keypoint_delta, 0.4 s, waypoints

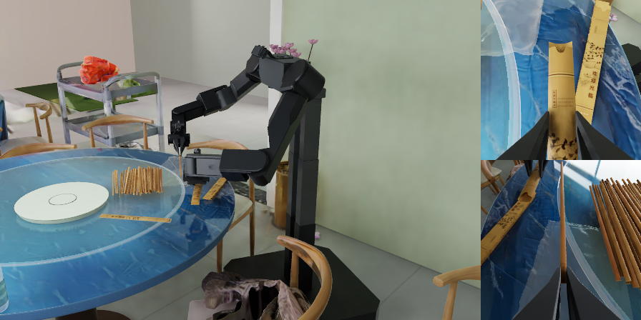R -276 700 2001, 12 58 -80, -99 1 -14, 6. L -170 736 1744, 2 75 66, 100 -1 -1, 28. Base. Camera 813, 0 34 94, 100 0 0

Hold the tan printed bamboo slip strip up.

R500500500494500500506499502 L478499439476502501488502492 B500500500
